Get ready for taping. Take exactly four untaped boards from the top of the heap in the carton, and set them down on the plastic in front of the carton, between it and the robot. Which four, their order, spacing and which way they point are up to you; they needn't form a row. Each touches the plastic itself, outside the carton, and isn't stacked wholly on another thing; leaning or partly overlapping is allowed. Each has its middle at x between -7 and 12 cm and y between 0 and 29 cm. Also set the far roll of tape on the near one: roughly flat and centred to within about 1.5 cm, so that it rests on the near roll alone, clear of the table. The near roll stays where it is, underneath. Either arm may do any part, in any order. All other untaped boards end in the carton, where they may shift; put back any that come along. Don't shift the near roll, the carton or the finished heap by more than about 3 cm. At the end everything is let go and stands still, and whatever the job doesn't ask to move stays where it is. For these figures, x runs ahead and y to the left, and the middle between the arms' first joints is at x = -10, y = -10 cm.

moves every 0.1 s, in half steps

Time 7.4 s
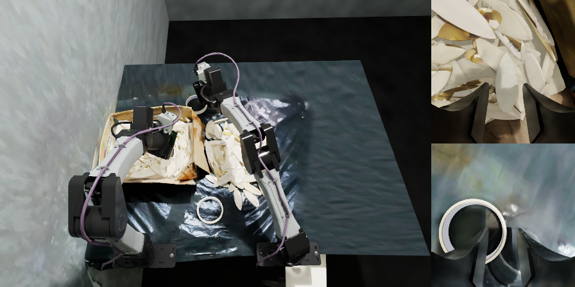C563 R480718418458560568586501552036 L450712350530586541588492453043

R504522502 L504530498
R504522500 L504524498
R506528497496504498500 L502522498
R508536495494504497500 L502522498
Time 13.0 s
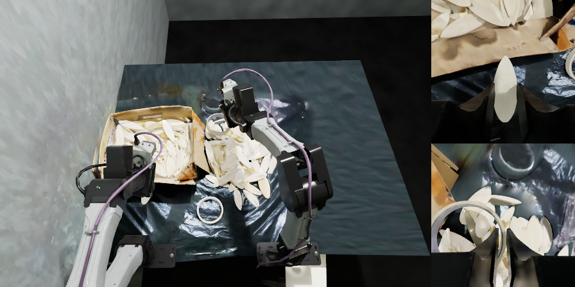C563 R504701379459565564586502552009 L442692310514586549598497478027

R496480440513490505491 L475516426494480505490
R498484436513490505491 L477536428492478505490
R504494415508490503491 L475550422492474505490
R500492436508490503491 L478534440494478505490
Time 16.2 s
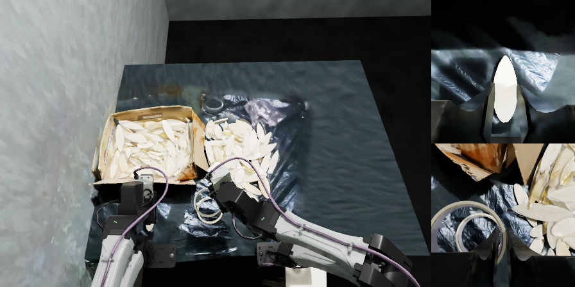C563 R493702309447558562577501564009 L437723297500588547600500500027

R520526496497506494491
R520526496497504494491
R520526494497504494491
R520526494497504492491
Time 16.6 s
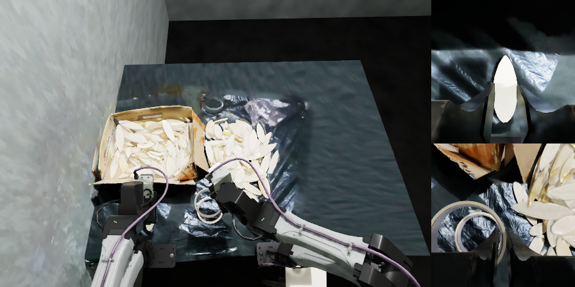C563 R494703308448559562577501563009 L437723297500588547600500500027

R516520497499502494491
R508510499
R504504500
hold
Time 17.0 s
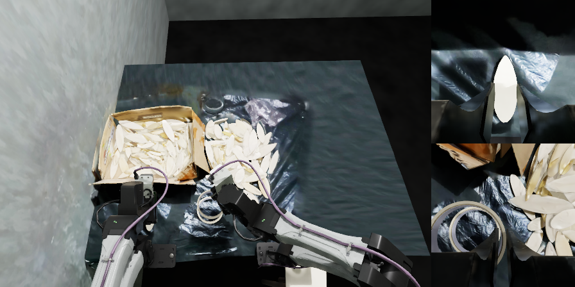C563 R496705308450560562578500563009 L437723297500588547600500500027

hold
hold
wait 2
R496514500 L500502498500500500515
R494526499 L500502498500500500515
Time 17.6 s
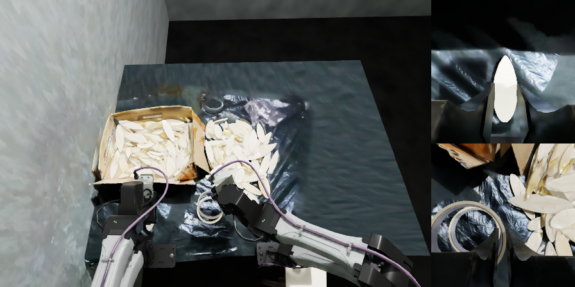C563 R496706308451561562578499563009 L437723297500588547600500500034

R490542497 L500488498500500500514
R482548500 L500474498
R480536504503500506491 L500446498500498500500
R481522508505502510491 L500426496500496502500
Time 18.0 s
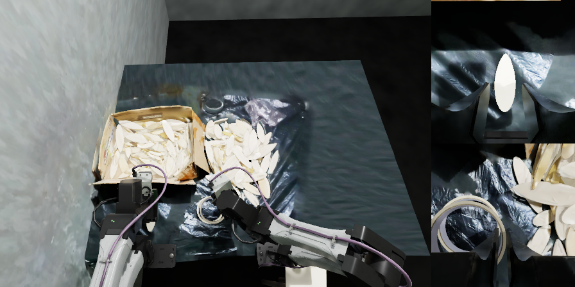C563 R497715306452564561577497564009 L437717298500587549600500501041

R479508510505502512491 L499416492498492502500
R481506510505502512491 L499418488496490502500
R483504508503502510491 L501424484494488503500
R484504505503502508491 L499430484490486505500
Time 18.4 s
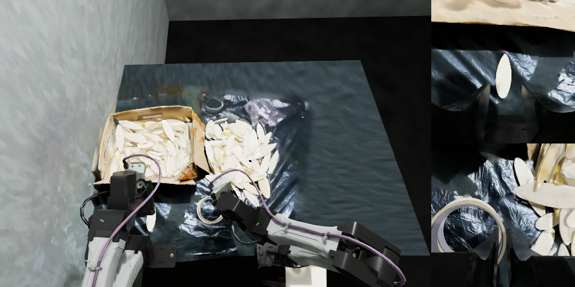C563 R496718306451562562577497563009 L437700300497585553600500505041

R486498505501502508491 L503446508490484505500
R488498505501502506491 L505460534491480507500
R490498505501502506491 L507472550493480507500
R490500503 L508486566497480506500
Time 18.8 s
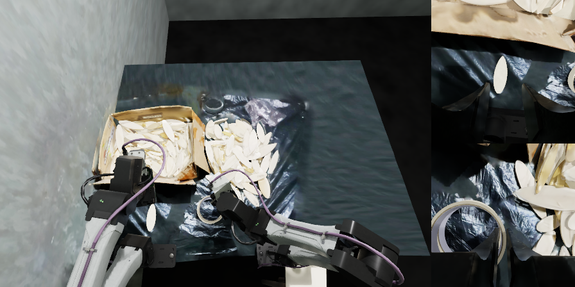C563 R495717307451561562577498563009 L439693306492588548599502513041

R492500503 L507490580503480506500
R494500503 L513496593509482505500
R496498502 L515496601511484505500
L518498605513486505500
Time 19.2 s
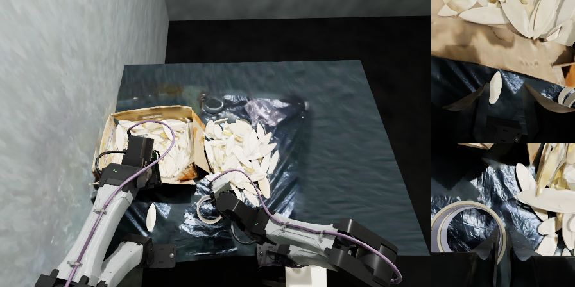C563 R494717307450560563578499563009 L441694318486589543598506521041

L518494605514486505500
L518500605514486505500
L518504603513486505500
L518506603513486505500
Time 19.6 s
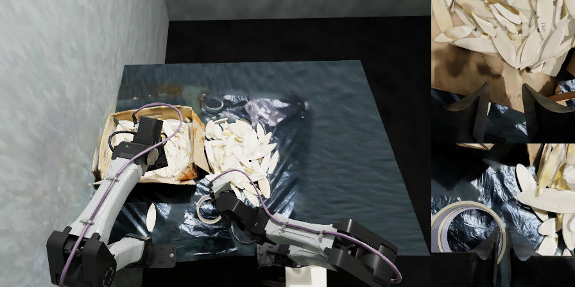C563 R494717307450559563578499563009 L443695333481588544596507528041

L520510603511486505500
L519512601511486507500
L519516599511486507500
L519518595509486507500
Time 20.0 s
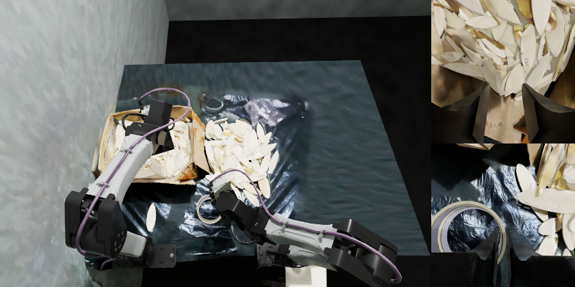C563 R494717307450559563578499563009 L446698348476586544594508534041

L519518595509486507500
L518518589509486505500
L514516563507490505500
L511516549505492506500
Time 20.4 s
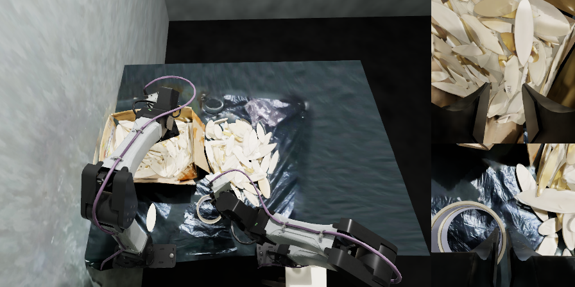C563 R494717307450559563578499563009 L448700361473585545591508540041

L510514543503492506500
L512514543503494506500
L511518535501494506500
L510518523499496506500
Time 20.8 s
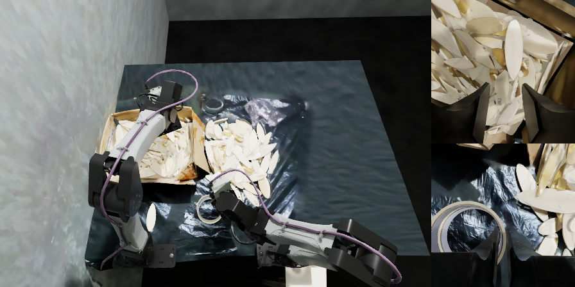C563 R494717307450559563578499563009 L449701368471584546590507544041

L508518517499496506500
L507518513497498506500
L507518511497498508500
L507518511497498508500
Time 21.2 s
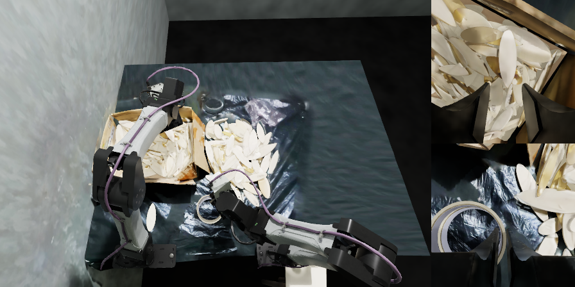C563 R494717307450559563578499563009 L449701371470583547589507545041

L507518507495498509500
L504518502495498507500
L504518496495498507500
L503518490493500507500
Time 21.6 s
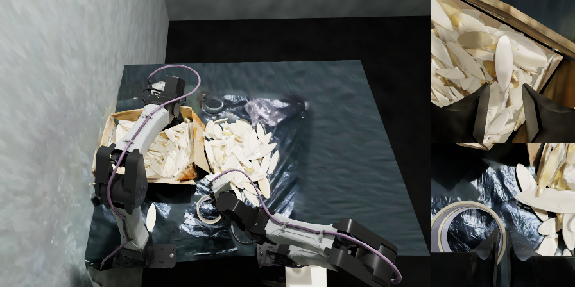C563 R494717307450559563578499563009 L450701373469583547588507547041

L503518490493500507500
L503518490493500507500
L503518492493500507500
L503516492495502507500
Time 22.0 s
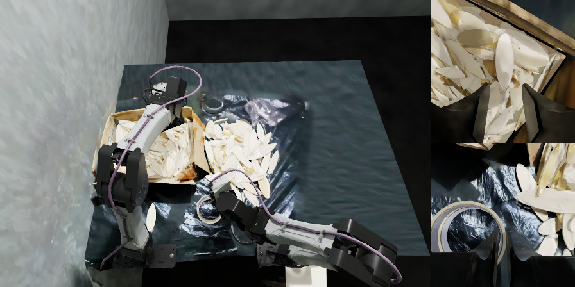C563 R494717307450559563578499563009 L450703373468583545588509546041

L499508494
L498502496
L496502496
L498502496
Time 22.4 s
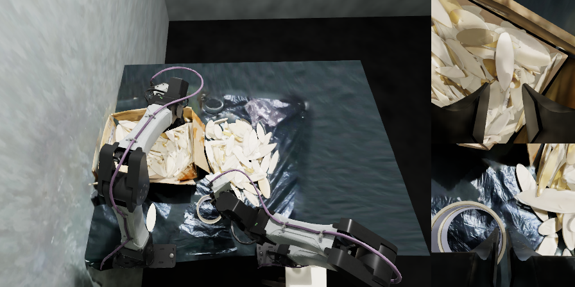C563 R494717307450559563578499563009 L450703373467583545588510546041

L498502496
hold
hold
L500502496
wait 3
